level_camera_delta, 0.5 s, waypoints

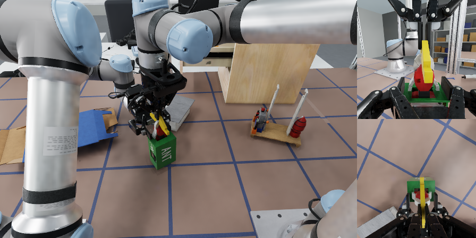R -64 408 494, -1 100 3, -84 0 -55, 8. L -63 480 493, 56 1 -83, -83 1 -56, 69. Camera 644, 0 65 76, 100 1 0

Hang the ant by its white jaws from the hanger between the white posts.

R501480498500500500492 L471501543499499500501
